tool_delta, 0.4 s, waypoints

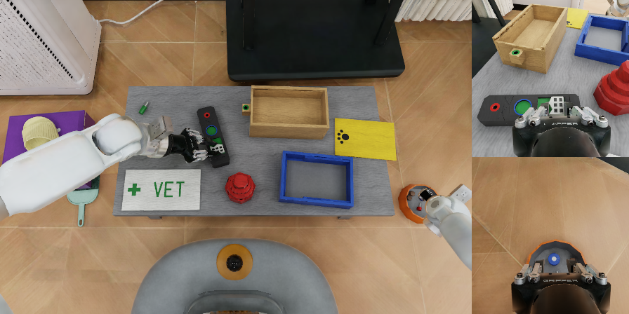R 666 1132 260, 37 86 35, 68 0 -73, 40. L -56 883 346, 68 70 20, 28 0 -96, 27. Camera 1198, 0 94 34, 100 0 0

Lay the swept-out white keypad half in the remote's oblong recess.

R497499515500500500499 L499500500500499500515
